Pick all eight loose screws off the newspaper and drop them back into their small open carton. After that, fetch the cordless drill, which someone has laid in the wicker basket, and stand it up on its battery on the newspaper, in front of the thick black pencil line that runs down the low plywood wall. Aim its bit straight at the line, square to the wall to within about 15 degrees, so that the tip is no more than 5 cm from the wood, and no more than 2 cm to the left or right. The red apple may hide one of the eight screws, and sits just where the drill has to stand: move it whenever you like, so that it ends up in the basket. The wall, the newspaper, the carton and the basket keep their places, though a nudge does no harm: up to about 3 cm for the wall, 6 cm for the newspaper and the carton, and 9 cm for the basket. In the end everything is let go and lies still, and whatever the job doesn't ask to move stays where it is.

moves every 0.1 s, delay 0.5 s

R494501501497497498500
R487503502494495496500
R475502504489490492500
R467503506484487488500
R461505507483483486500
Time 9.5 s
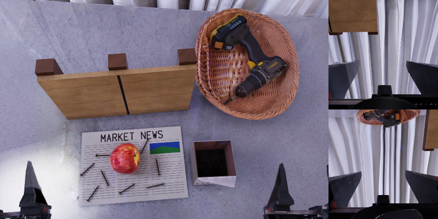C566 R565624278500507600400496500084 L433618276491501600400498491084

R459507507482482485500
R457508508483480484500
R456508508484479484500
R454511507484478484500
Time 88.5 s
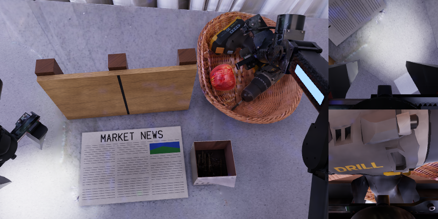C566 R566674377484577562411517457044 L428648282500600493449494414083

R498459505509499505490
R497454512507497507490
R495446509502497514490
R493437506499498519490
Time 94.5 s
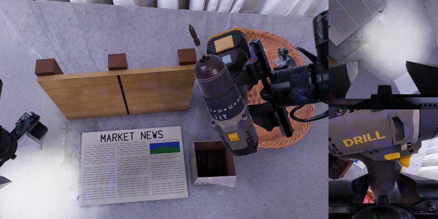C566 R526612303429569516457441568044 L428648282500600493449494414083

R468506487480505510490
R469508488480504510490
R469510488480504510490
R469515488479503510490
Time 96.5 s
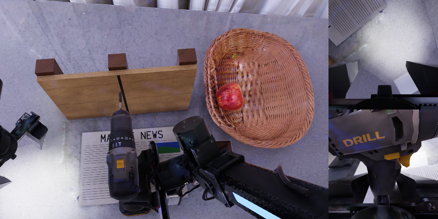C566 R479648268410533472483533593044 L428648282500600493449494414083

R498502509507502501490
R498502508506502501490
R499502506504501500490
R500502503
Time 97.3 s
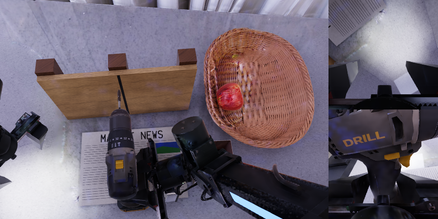C566 R478648270409533474483527595044 L428648282500600493449494414083

R499501503
R498502506500501501490
R498503506
R497502506
R497501506500500502490
R497502506
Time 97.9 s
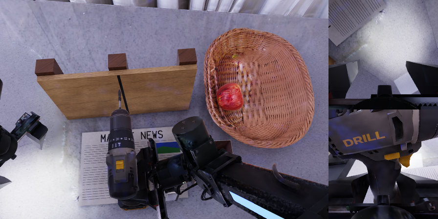C566 R478649270409534475483526595044 L428648282500600493449494414083

R497502505500500503490
R498501503
R498500502
R498501501
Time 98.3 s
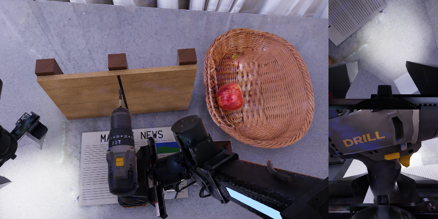C566 R477651272409533476484527595044 L428648282500600493449494414083

R498501500
R498502499
R499502499
R499501498
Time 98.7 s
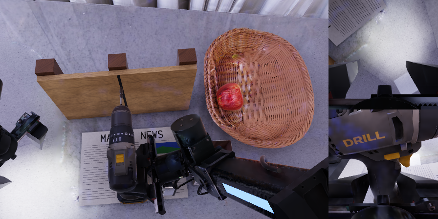C566 R477653274408533477485526595044 L428648282500600493449494414083

R499504498
R499507498
R500508498
R500500500500500500490
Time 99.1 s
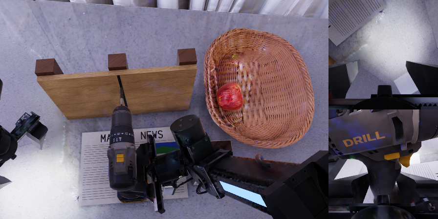C566 R476655275408533477485526595044 L428648282500600493449494414083

R500500500500500500490
hold
hold
R500504499500500500505
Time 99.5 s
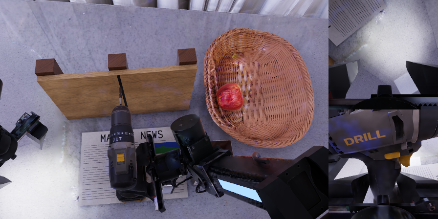C566 R476655275408529476483525595044 L428648282500600493449494414083

R500507499
R500509499
R501511499
R501510500498502497500
R501511500498502496500
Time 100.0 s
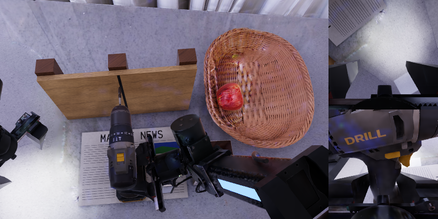C566 R476655275408529475482524595044 L428648282500600493449494414083

R501511500499502496500
R502511500499502496500
R502511500499503496500
R502511500499503496500
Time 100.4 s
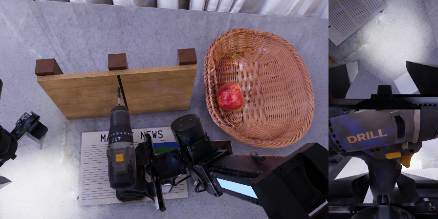C566 R476654275407526474479523595043 L428648282500600493449494414083

R501510501499503496500
R501510501499502496500
R501509501499502496500
R501509501499502496500
R501509501499503496500
R501508501499502496500
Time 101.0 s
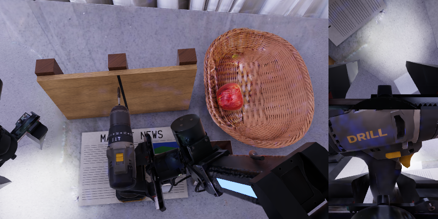C566 R476654275407526474479523595043 L428648282500600493449494414083

R501508501499502496540
R502508501499502496540
R503502499497501499527
R503499499497500500508
R502498499
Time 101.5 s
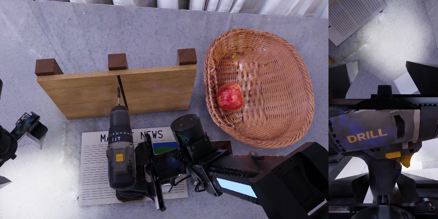C566 R476654275407525473479523595043 L428648282500600493449494414083

R501498499
R503497501498504499500
R505497502497508497500
R507499504498513494500
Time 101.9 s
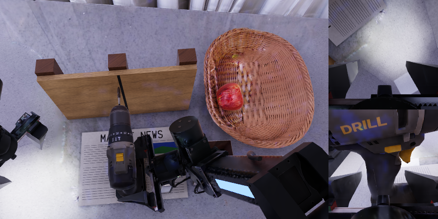C566 R476657275408530476482521596082 L428648282500600493449494414083

R508500506498516493500
R508501505498518492500
R508501504499519492500
R510500503501519492500
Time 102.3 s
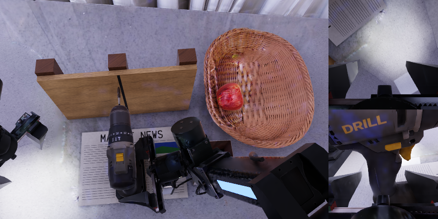C566 R477657275407530477485525596083 L428648282500600493449494414083

R511499502502519492500
R515496500505519493500
R518494499508519493500
R519491498510516494500
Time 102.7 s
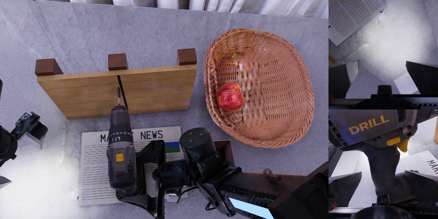C566 R480657275408538494506528596083 L428648282500600493449494414083

R520488498511513495500
R516489498510509497500
R513492499508506498500
R507496500505503499500
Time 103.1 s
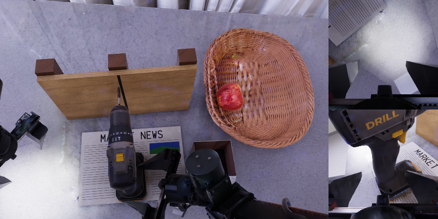C566 R486656274415548519533521592083 L428648282500600493449494414083

R502497502503501499500
R500497502
R500497501
R500497502
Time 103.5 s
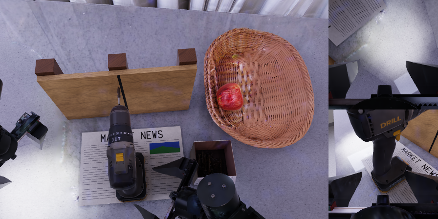C566 R492653272420549534544510589083 L428648282500600493449494414083

R500497502
R500498502
R500498501
hold
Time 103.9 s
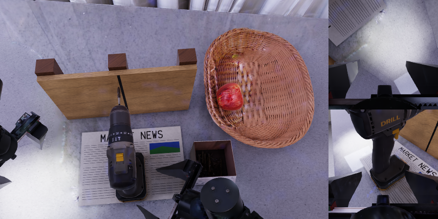C566 R493653272421550536545509589083 L428648282500600493449494414083

hold
hold
hold
hold
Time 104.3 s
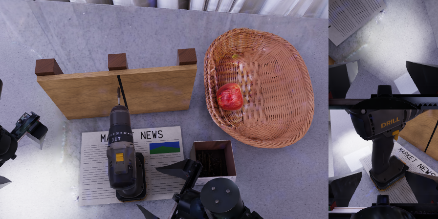C566 R493653272421549536546508589083 L428648282500600493449494414083

hold
hold
hold
hold
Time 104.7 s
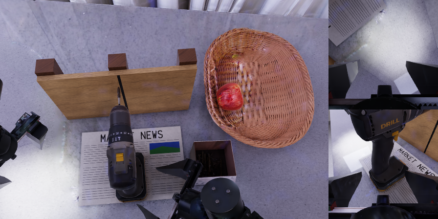C566 R493652272421549537546507589083 L428648282500600493449494414083

hold
hold
hold
hold
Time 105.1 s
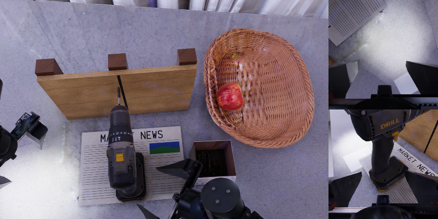C566 R493652272421549537546507589083 L428648282500600493449494414083

hold
hold
hold
hold
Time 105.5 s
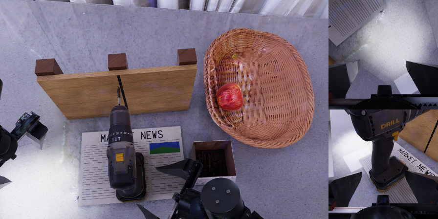C566 R493652272421549537546507589083 L428648282500600493449494414083

done
